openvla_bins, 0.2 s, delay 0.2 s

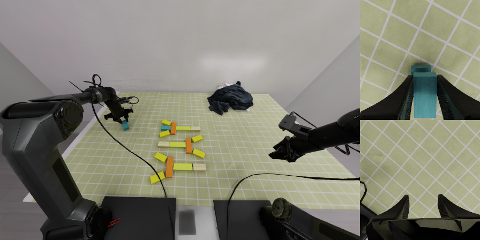R 391 130 413, -17 54 83, 76 -46 45, 45. L -348 4 627, -9 56 82, 90 -30 31, 28. Camera 504, 1 -68 -73

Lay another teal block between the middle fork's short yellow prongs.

128 128 128 128 128 128 117 150 133 122 125 142 144 0
